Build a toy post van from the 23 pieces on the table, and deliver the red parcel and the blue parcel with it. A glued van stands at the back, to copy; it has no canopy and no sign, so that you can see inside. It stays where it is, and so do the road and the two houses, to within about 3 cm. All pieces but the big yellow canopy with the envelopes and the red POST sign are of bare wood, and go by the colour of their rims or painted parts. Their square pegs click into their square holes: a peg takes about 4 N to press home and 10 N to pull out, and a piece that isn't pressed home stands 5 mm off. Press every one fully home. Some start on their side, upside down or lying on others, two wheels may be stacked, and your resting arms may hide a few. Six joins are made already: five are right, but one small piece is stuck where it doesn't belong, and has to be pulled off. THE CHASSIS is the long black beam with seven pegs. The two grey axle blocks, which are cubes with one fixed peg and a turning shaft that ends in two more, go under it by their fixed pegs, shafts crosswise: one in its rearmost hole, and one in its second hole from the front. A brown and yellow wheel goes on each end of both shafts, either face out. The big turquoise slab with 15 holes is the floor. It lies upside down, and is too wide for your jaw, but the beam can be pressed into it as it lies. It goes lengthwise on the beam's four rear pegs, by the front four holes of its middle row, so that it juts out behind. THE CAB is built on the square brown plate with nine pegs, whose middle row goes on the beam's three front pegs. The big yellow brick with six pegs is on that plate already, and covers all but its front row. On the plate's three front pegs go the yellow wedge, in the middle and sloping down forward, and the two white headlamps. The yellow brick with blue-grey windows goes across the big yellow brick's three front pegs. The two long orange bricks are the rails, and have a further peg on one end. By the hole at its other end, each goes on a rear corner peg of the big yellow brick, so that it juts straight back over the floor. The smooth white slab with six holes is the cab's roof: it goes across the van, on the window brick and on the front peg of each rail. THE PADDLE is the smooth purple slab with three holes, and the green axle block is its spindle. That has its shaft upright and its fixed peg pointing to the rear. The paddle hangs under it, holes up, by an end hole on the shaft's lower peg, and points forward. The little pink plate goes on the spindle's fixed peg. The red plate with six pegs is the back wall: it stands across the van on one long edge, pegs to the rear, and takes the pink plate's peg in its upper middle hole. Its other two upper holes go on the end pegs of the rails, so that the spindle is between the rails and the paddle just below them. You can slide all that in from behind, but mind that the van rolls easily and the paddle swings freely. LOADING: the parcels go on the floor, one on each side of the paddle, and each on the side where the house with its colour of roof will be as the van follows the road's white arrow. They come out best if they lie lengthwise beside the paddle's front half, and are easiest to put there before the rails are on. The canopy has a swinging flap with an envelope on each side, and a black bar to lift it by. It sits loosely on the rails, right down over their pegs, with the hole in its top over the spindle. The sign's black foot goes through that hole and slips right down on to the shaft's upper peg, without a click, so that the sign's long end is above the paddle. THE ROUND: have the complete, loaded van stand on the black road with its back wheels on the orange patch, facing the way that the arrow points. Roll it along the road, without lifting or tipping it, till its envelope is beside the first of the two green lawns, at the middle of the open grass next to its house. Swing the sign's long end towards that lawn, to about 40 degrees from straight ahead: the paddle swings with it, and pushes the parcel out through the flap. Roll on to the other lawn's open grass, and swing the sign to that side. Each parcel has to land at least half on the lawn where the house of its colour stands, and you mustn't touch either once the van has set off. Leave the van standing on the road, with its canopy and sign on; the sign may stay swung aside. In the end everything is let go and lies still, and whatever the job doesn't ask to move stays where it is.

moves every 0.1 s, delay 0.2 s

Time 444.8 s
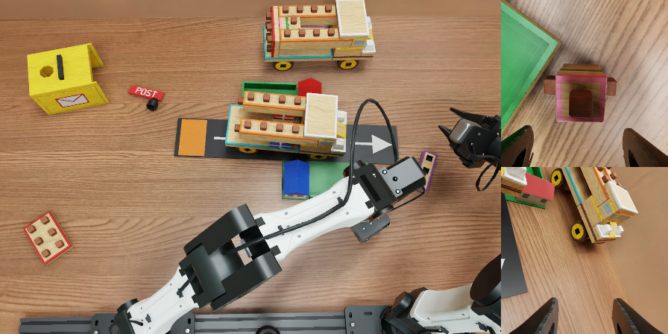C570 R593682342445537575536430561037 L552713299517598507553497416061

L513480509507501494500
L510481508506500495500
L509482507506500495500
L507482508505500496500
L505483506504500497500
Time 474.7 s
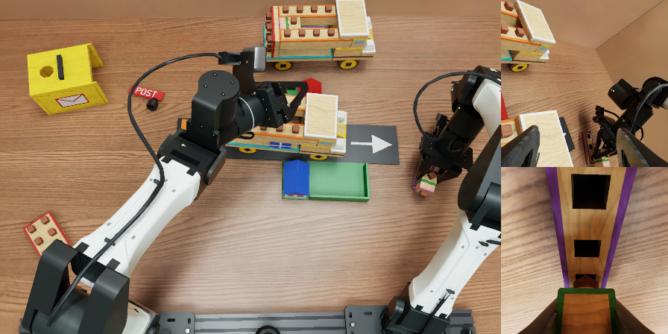C570 R593717319483590461592500461031 L517659345577525559555428458053

R500490504502478500490
R501491504502475500490
R502492504502473499490
R502493504502473499490
R502493503502472499490
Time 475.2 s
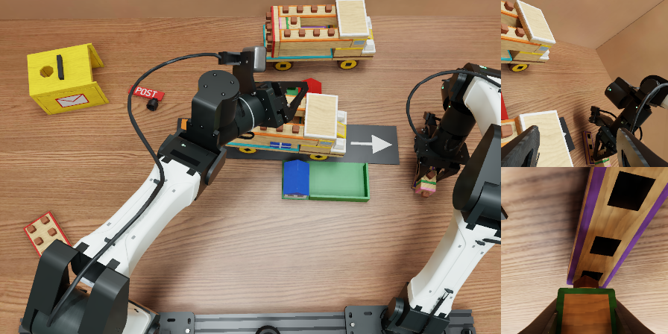C570 R593716320493590458599501485031 L517659345577525559555428458053

R502493501502472500490
R502493499501472500490
R502492499502472500490
R501493498502472500490
R501494497501480500490
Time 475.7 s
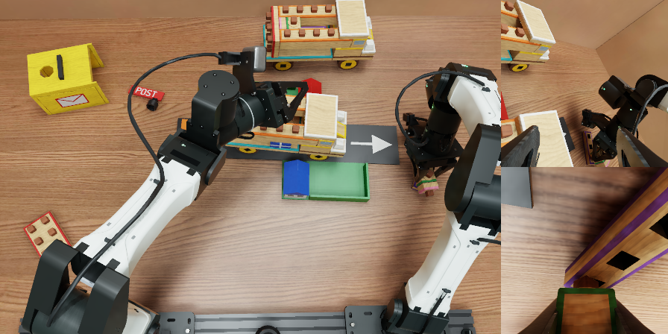C570 R593717321507591458598501519031 L517659345577525559555428458053

R501495497500488500490
R501495497500495500490
R500495497
R500495497
R500495497
